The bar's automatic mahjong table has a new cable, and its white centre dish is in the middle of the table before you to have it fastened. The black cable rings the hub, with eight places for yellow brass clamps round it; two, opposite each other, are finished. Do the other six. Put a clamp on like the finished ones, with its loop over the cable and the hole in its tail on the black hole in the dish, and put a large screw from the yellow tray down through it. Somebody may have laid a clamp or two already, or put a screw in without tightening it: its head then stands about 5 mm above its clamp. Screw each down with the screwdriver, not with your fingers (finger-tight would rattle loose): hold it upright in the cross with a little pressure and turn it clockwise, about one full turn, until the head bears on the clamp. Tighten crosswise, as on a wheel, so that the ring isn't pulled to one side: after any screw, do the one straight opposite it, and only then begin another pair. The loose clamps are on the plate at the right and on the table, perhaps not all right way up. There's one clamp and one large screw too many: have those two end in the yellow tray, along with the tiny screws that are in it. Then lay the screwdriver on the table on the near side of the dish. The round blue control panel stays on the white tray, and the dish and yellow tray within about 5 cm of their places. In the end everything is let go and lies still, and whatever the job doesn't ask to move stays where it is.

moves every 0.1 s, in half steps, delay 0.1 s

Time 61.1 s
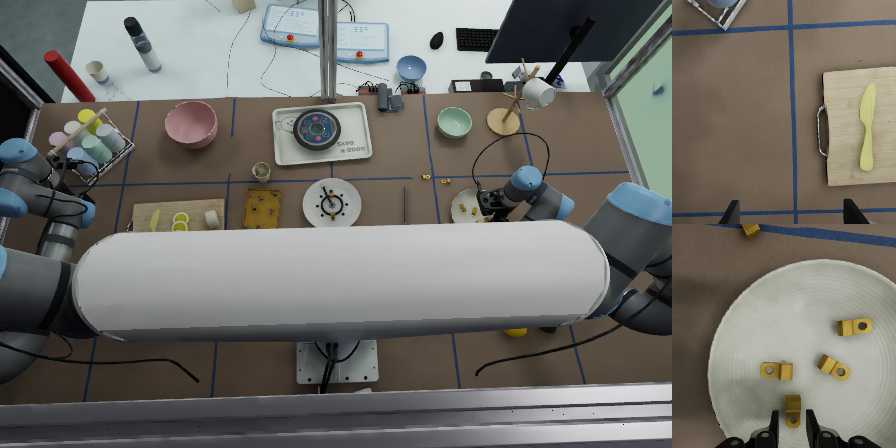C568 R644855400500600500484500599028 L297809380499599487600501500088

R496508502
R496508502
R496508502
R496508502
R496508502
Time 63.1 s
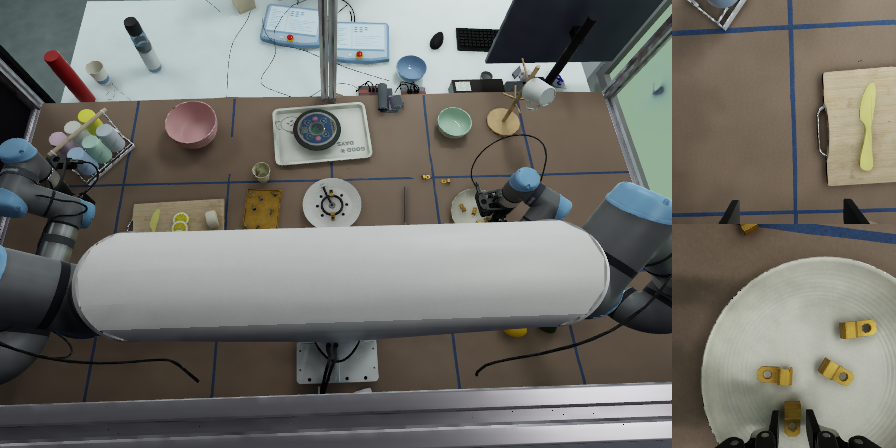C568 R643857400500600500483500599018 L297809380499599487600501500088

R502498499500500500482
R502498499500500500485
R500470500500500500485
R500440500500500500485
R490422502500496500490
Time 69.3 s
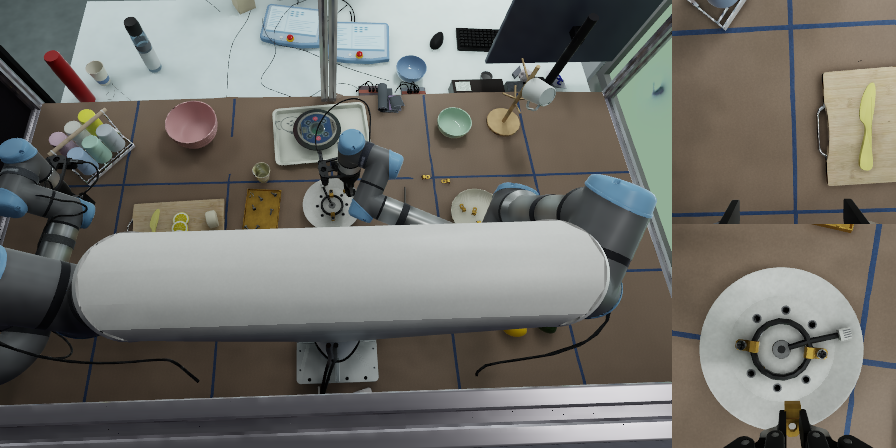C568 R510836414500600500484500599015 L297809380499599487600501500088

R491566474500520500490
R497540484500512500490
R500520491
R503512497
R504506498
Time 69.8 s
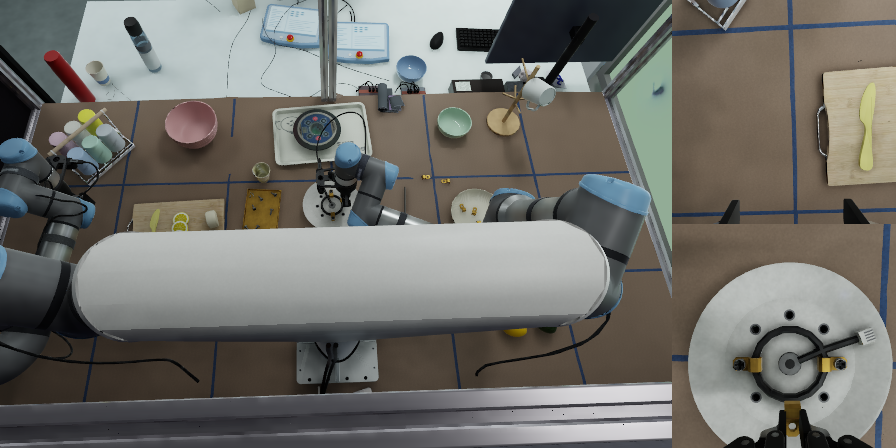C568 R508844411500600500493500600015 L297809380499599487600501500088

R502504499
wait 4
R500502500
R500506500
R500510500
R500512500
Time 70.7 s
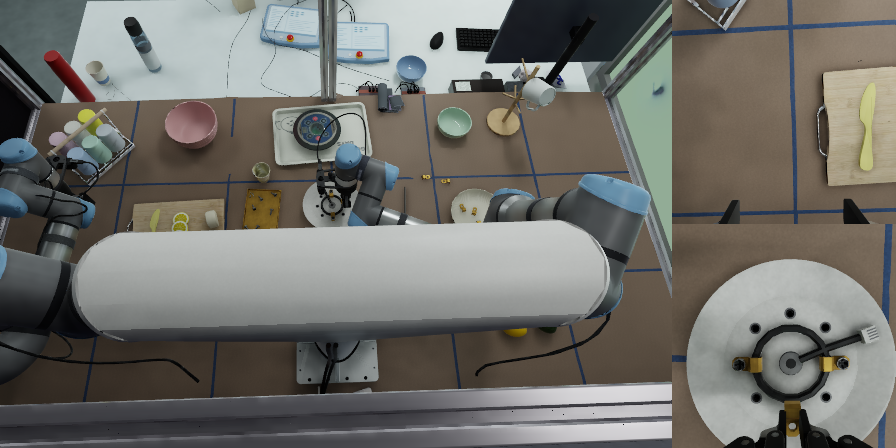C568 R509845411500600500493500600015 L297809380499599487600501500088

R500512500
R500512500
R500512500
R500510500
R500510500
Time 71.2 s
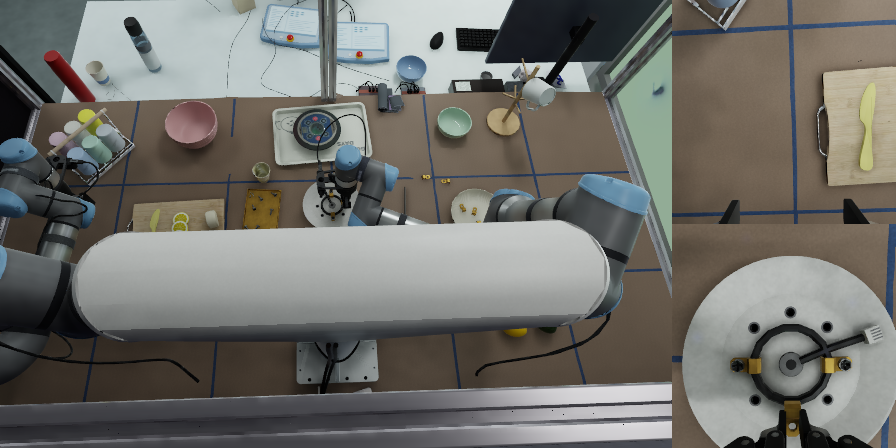C568 R509847411500600500493500600015 L297809380499599487600501500088

R500508500
R500508500
R500508500
R500508500
R500508500
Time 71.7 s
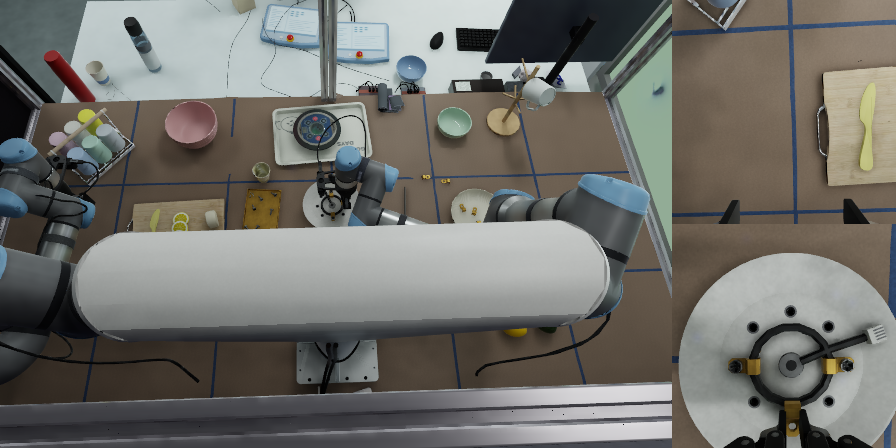C568 R509848411500600500493500600015 L297809380499599487600501500088

R500508500
R500508500
R500508500
R500506500
R500506500
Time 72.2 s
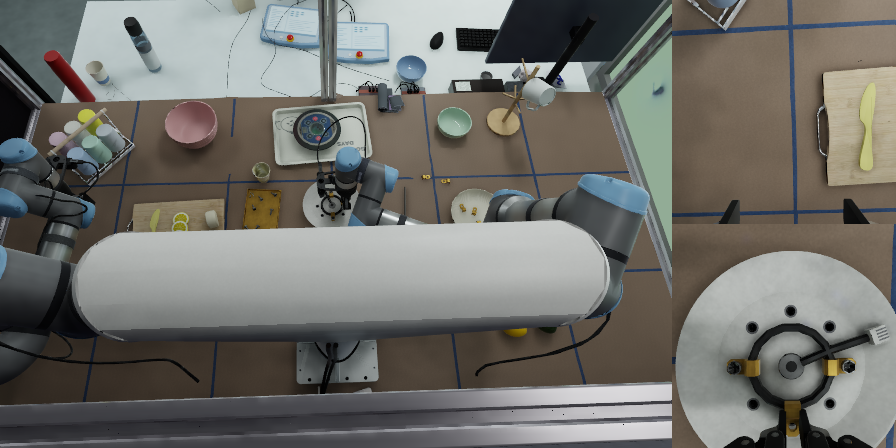C568 R509849411500600500493500600015 L297809380499599487600501500088

R500504500
hold
hold
hold
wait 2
R500498500500500500514
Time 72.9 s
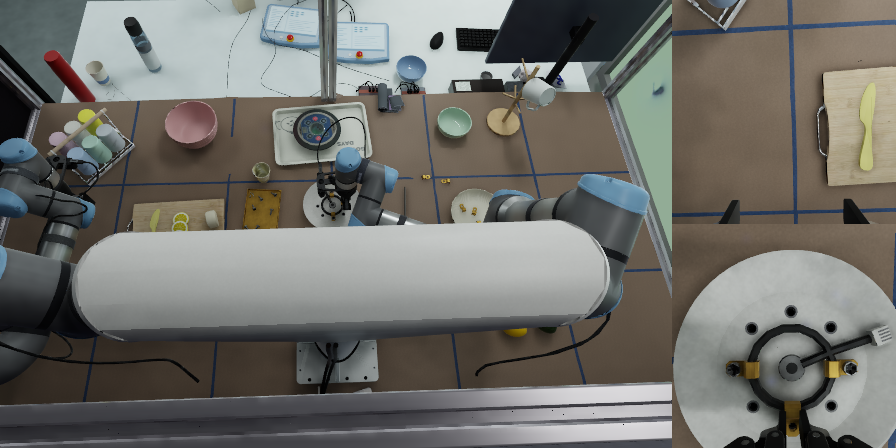C568 R509849411500600500493500600015 L297809380499599487600501500088

R500498500500500500508
R500498500500500500508
R500498500500500500508
R498498501500500500507
hold
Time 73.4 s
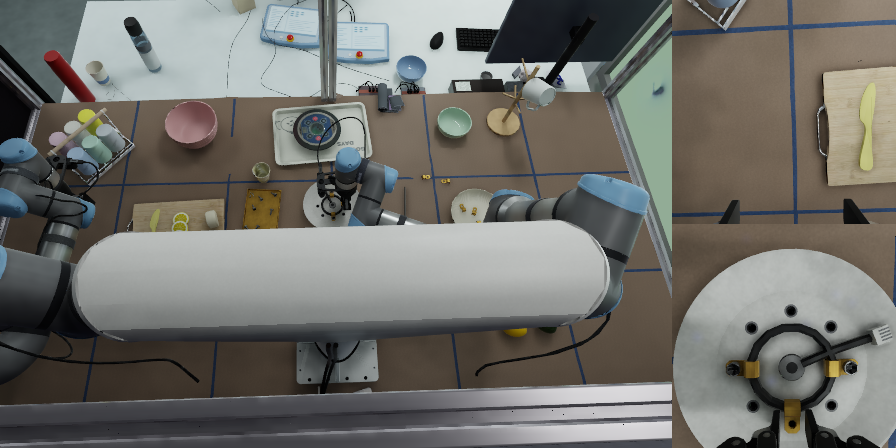C568 R509850411501600500493500600023 L297809380499599487600501500088

hold
hold
R500472500
R500444500
R511426504500486500500
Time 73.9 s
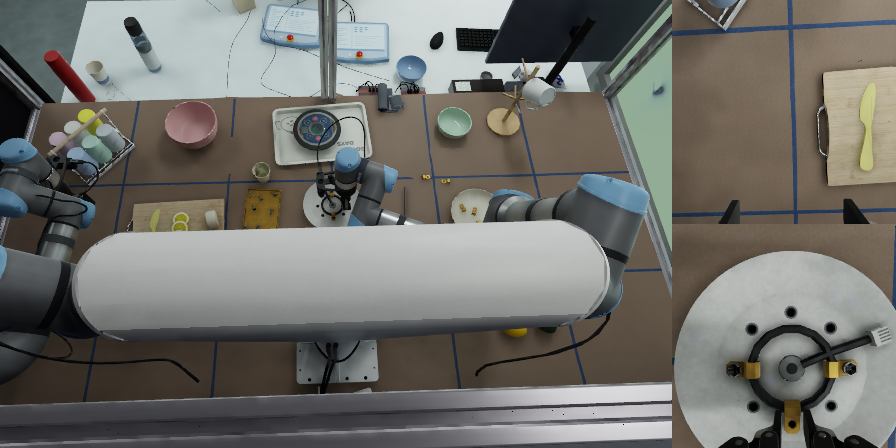C568 R509848411501600500493500600023 L297809380499599487600501500088

R519416509500472500500
R518434507500474500500
R516456506500480500500
R515478504500488500500
R510490502500494500500
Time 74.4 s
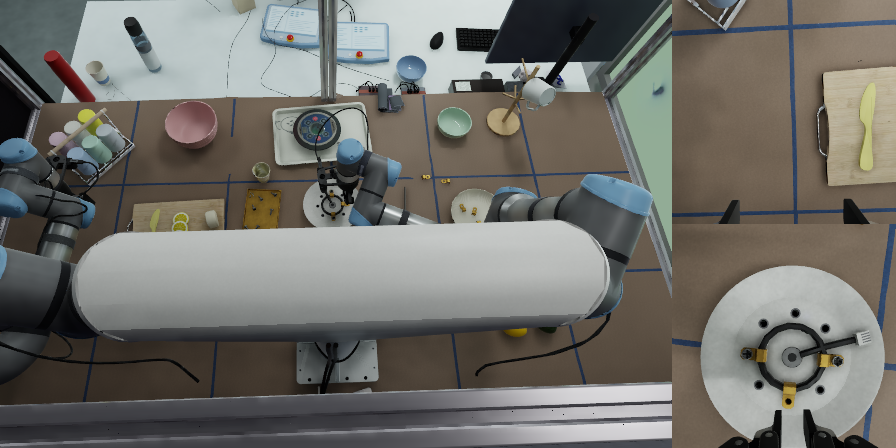C568 R510838412500600500483500598023 L297809380499599487600501500088

R507496501
R507500501
R504502500
R504502500
hold
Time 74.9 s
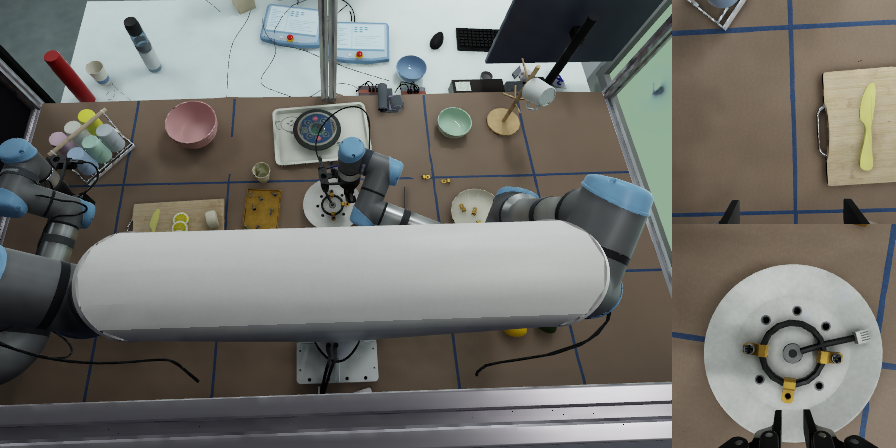C568 R511837412500600500481500598023 L297809380499599487600501500088

hold
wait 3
R539514529
R647544593499496498500
R795576666499492498500
R778570652499494498500
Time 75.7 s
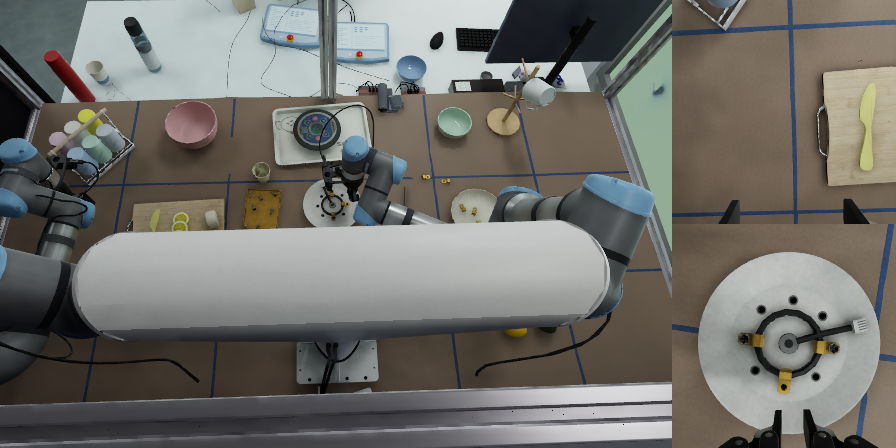C568 R521840418501600500481500598023 L297809380499599487600501500088

R723554617
R798552623500494500500
R731538589
R809538599
R740528570
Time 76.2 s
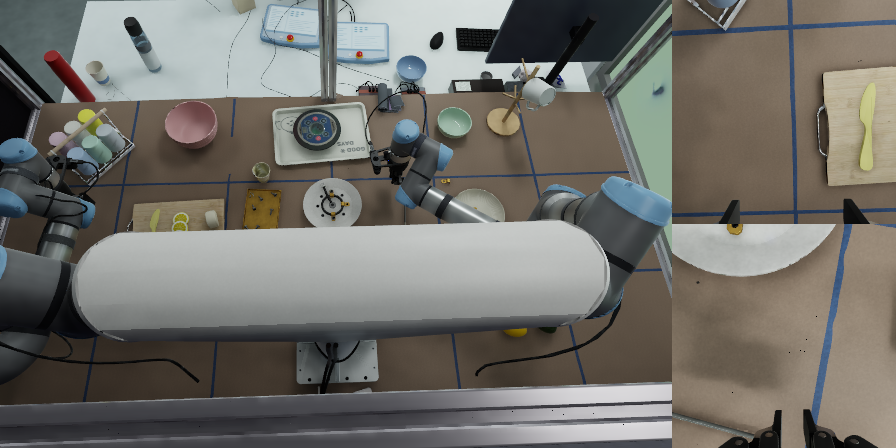C568 R562849438501600500478500597023 L297809380499599487600501500088

R727522556499496503500
R657514534
R603508521
R558506512
R528504505
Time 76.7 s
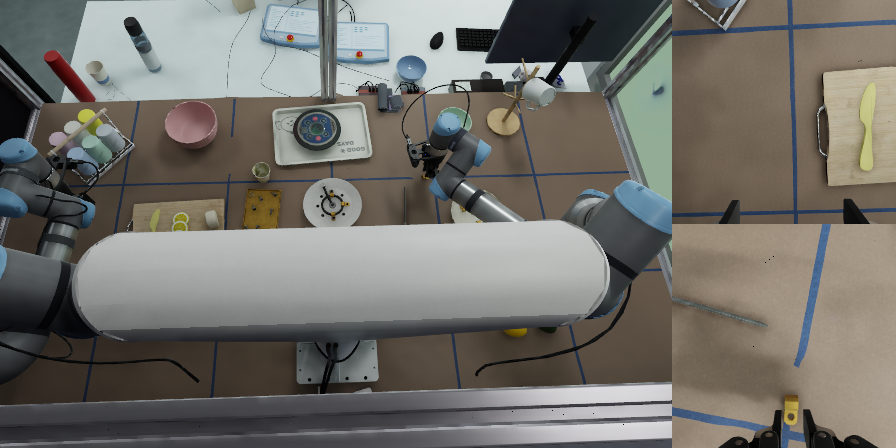C568 R589851445500600500476500597023 L297809380499599487600501500088

R512502502
hold
R493500499
R488500498
R488500498
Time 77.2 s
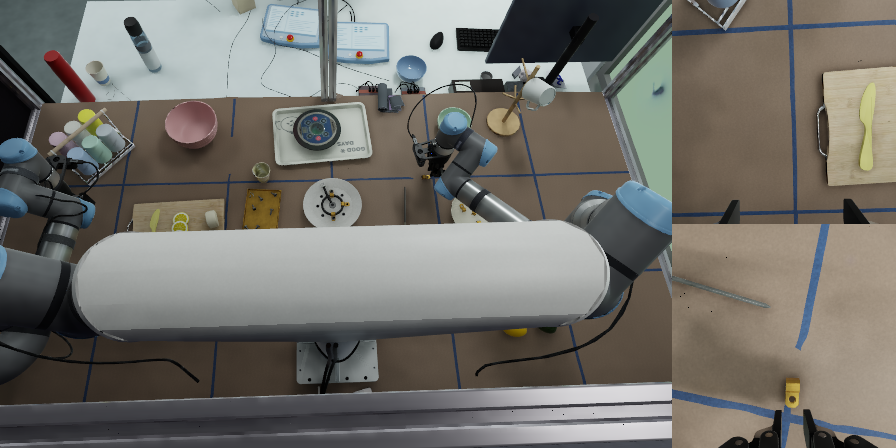C568 R591851445500600500476500597023 L297809380499599487600501500088

R488500498
R490500498
R493500499
hold
hold
hold
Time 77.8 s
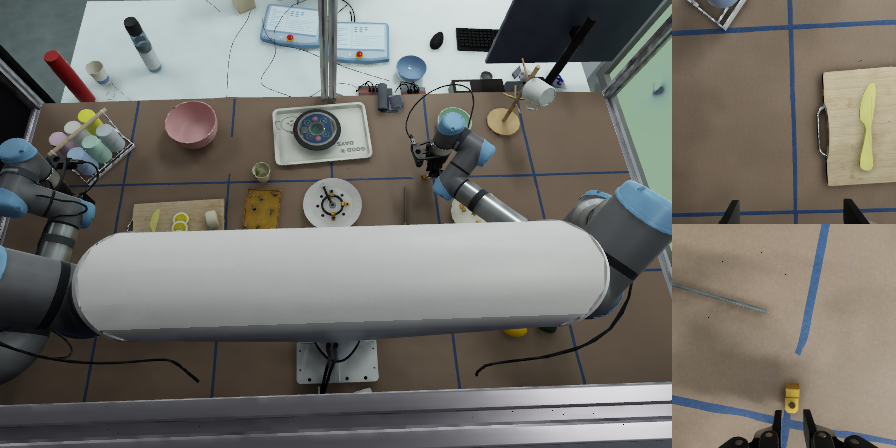C568 R590852445500600500476500597023 L297809380499599487600501500088

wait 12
R500506500500500500505
R497510499500502500505
R496514500500502500505
R495518498500502500505
R492518497
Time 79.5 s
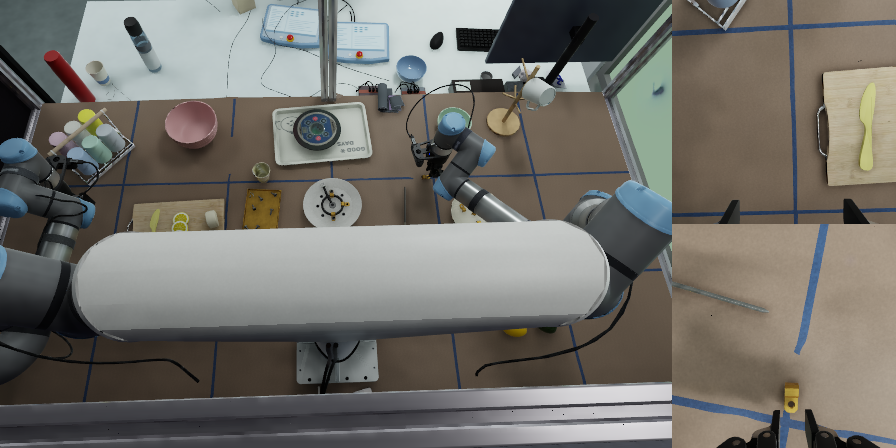C568 R590852445500600500477500597028 L297809380499599487600501500088

R490518498
R490516498
R493516499
R493514499
R493512499
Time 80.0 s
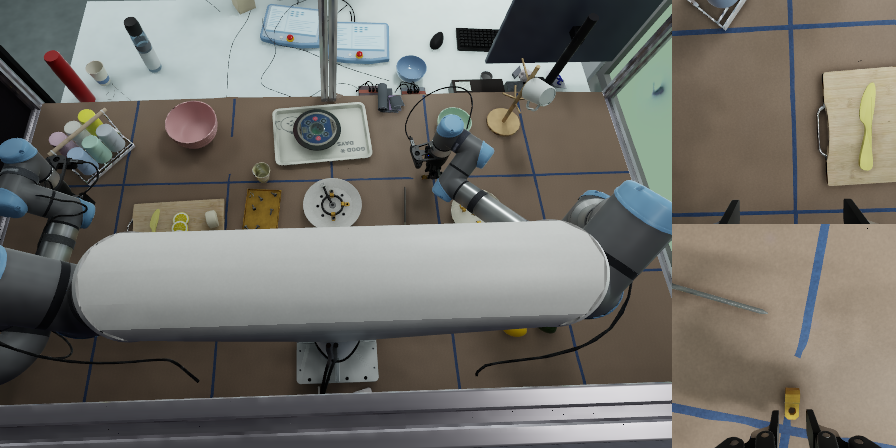C568 R590855445500600500477500597028 L297809380499599487600501500088

R493512499
R493510499500502500500
R493510499
R493510499
R493510499
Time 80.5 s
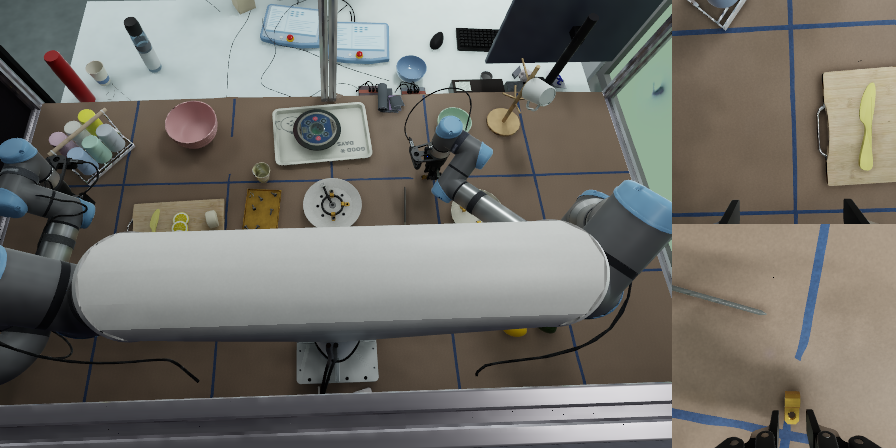C568 R589856445500600500478500597028 L297809380499599487600501500088

R493510499
R493510499
R493510499
R495510498
R495510498
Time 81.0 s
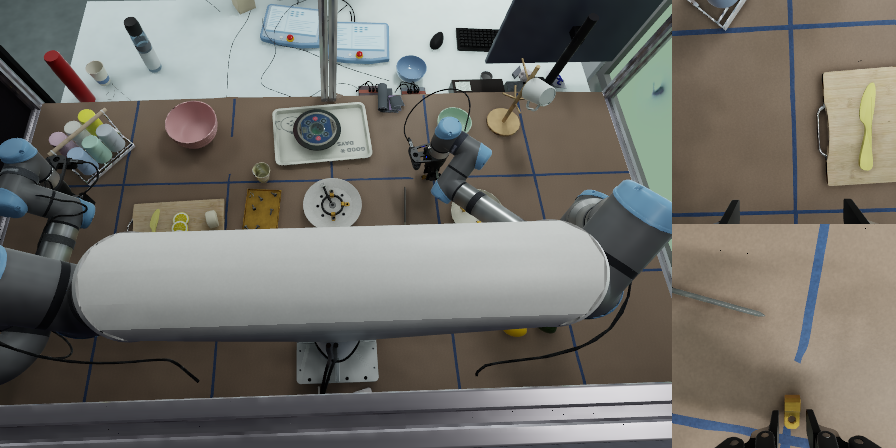C568 R589857445500600500478500598028 L297809380499599487600501500088

R495508498
R495506498
R495504498
R496504500
R496502500
hold
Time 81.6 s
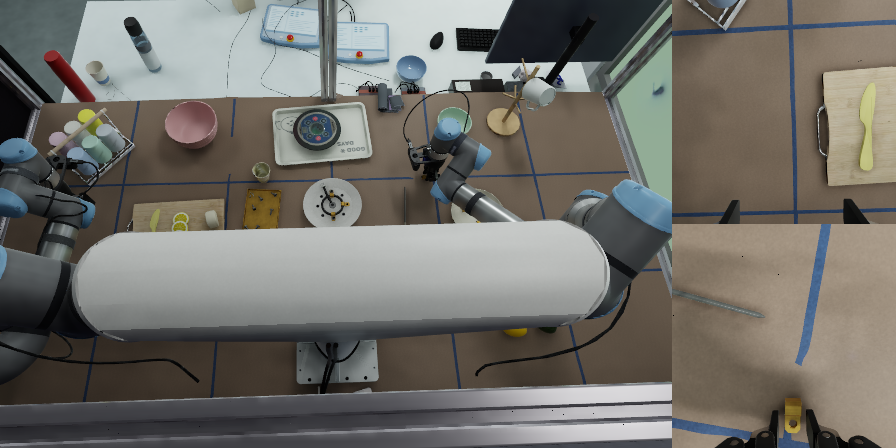C568 R588858444500600500478500598028 L297809380499599487600501500088

hold
hold
hold
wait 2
R502500499499500498472
R502500499499500498472
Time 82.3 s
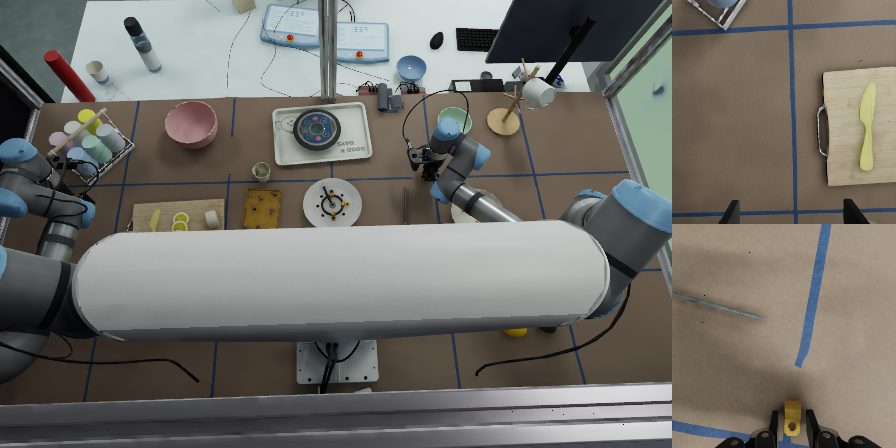C568 R588858444500600500478500597028 L297809380499599487600501500088

R502500499499500498472
hold
R498498501500500500482
R498498501500500500485
R498470501501500502485
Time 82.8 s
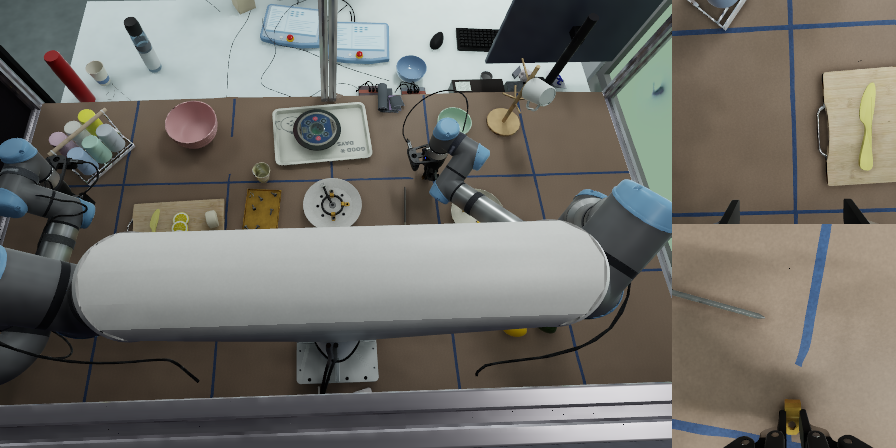C568 R588858444500600499478501598015 L297809380499599487600501500088

R498440501501500502485
R483408496501484502490
R472386490500470500490
R441374480500454500490
R416366473500444500490
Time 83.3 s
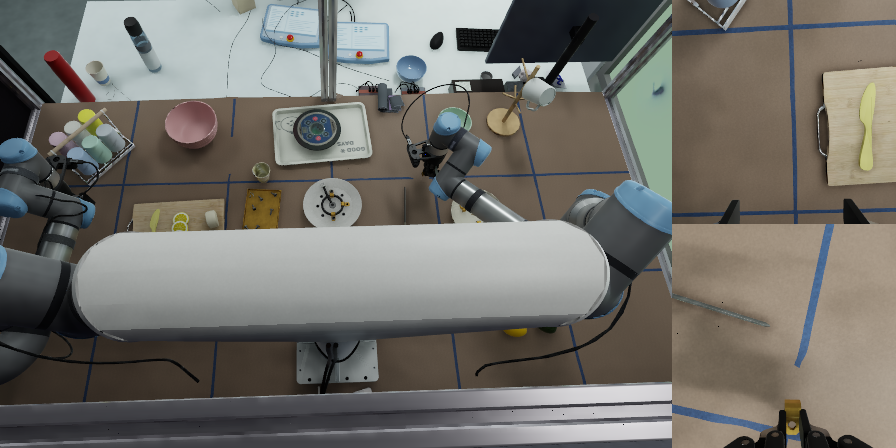C568 R585847444500600500470500595015 L297809380499599487600501500088

R394362467500438500490
R412392473500452500490
R407392471500450500490
R433426477500464500490
R452448484500476500490
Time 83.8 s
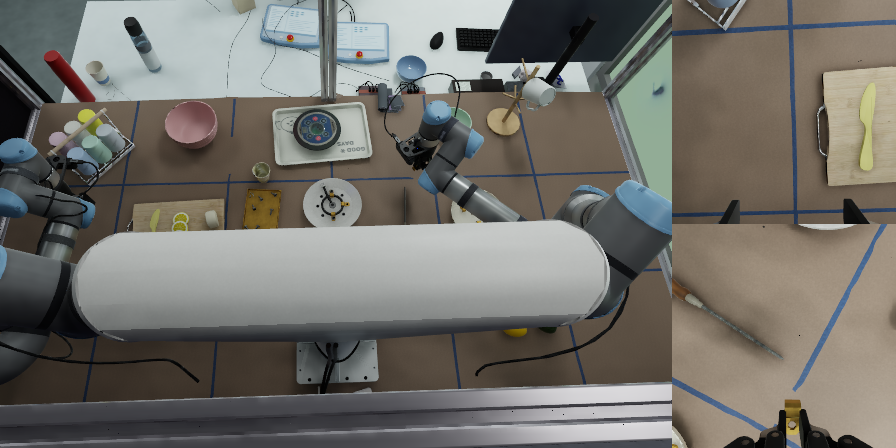C568 R572829439500600499445501584015 L297809380499599487600501500088

R472470490501486502490
R485486496501494502490
R493494499
R496496500
hold
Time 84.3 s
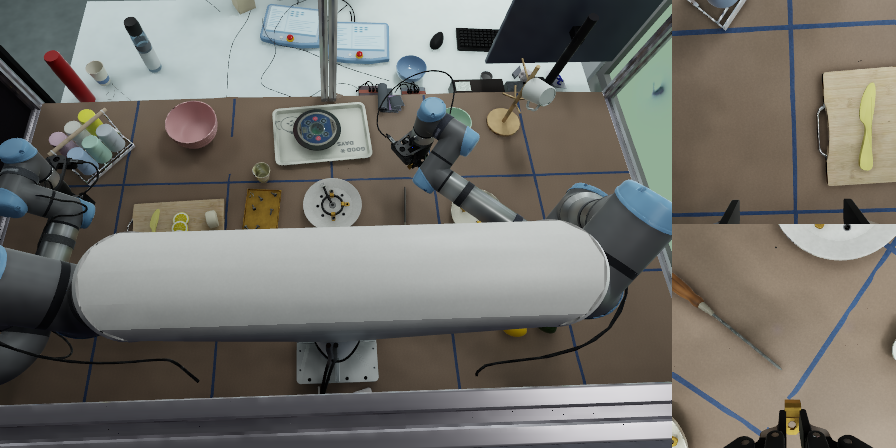C568 R568826438500600500441500580015 L297809380499599487600501500088

hold
hold
hold
hold
R466516497499496498490
R375548483501486497490
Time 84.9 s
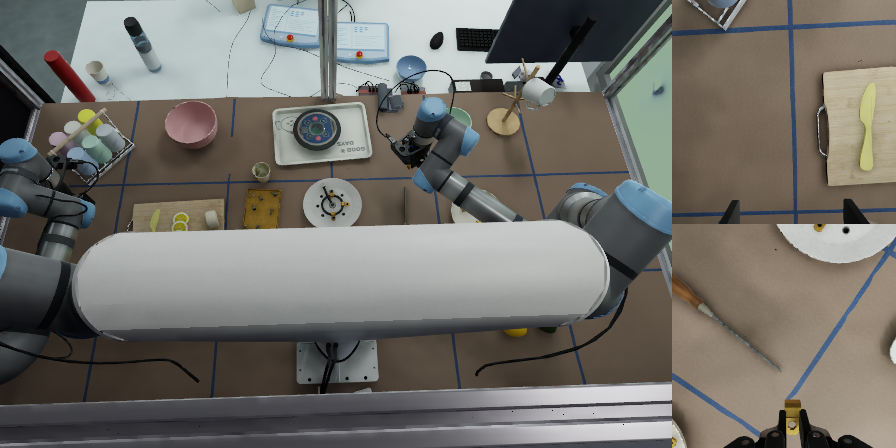C568 R568825438499600500440500580015 L297809380499599487600501500088

R254588452500474496490
R272582453501476497490
R195596415499470498490
R266572427500476500490
R231572399500474500490
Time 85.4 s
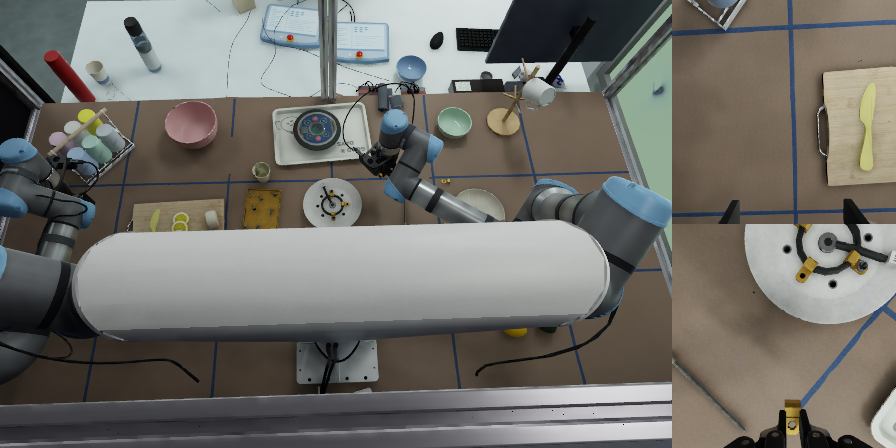C568 R534837431501600500431500572015 L297809380499599487600501500088

R301550419500482500490
R321542419500484500490
R379528442500488500490
R424518461500492500490
R458512479
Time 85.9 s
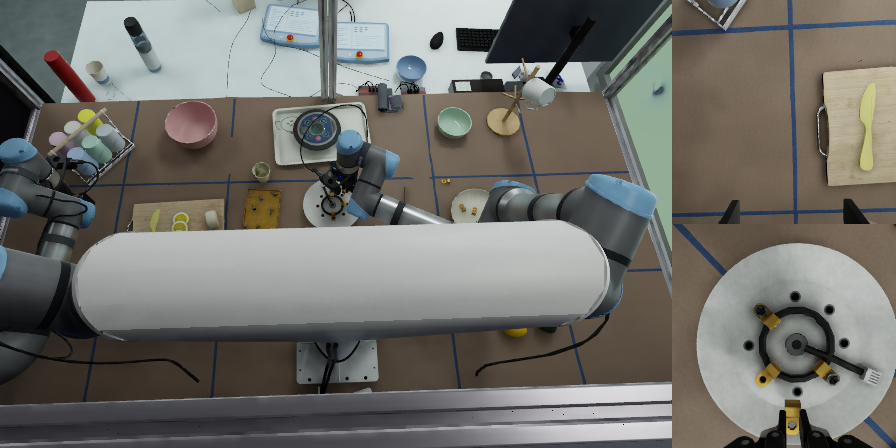C568 R506843420500600500424500566015 L297809380499599487600501500088

R480506489
R491504495
R497504499
hold
hold
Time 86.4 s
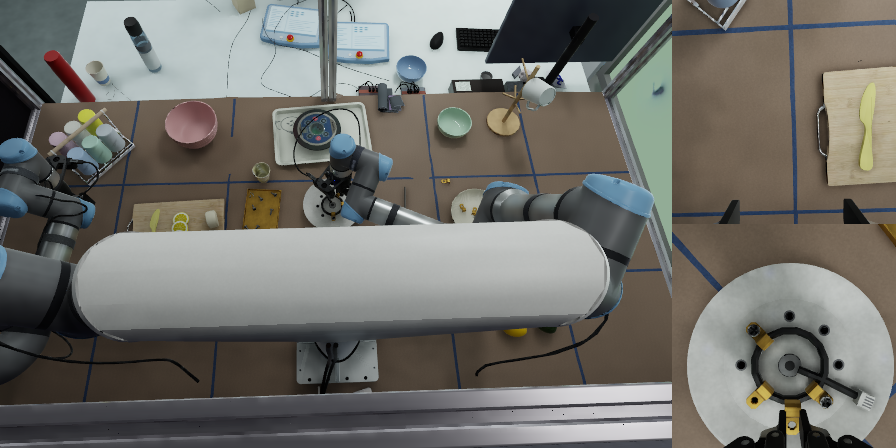C568 R504844419500600500424500565015 L297809380499599487600501500088

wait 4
R502502499
R502506499
R503510501
R503514501
R504516500
R504516498
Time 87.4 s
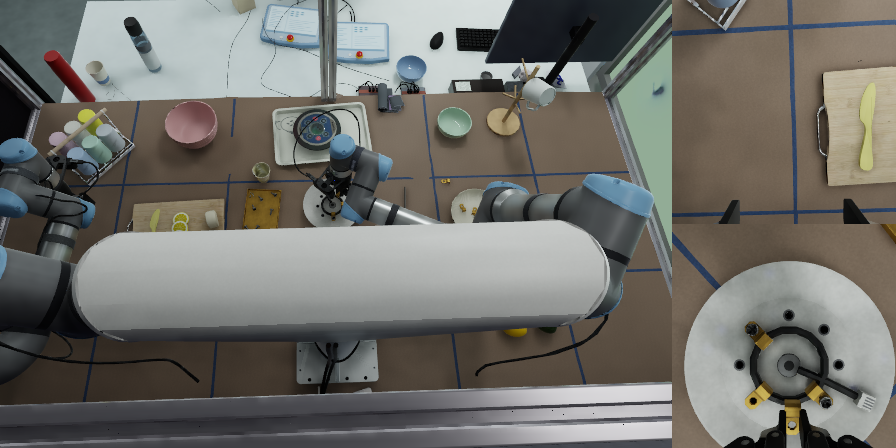C568 R504845419500600500424500565015 L297809380499599487600501500088

R504514498
R504514498
R504512498
R504512498
R504512498
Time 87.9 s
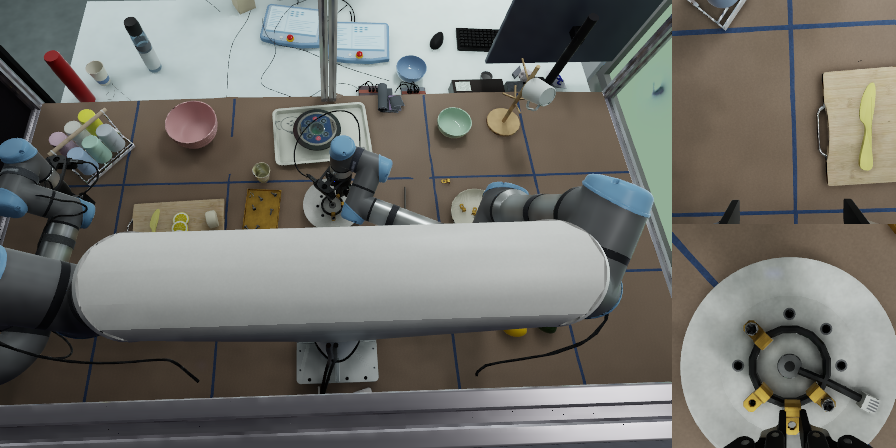C568 R504847419500600500424500565015 L297809380499599487600501500088

R504512498
R504512498
R502512499
R502512499
R502512499
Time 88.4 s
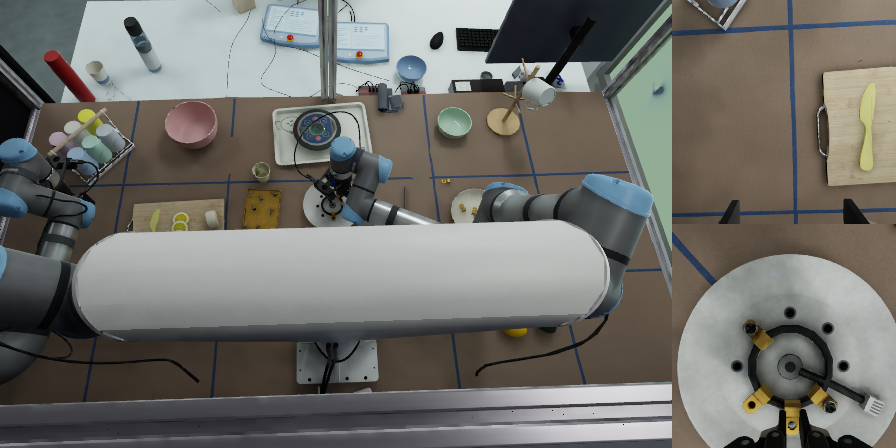C568 R505848419500600500424500565015 L297809380499599487600501500088

R502510499
R502508499
R502506499
R502504499
hold
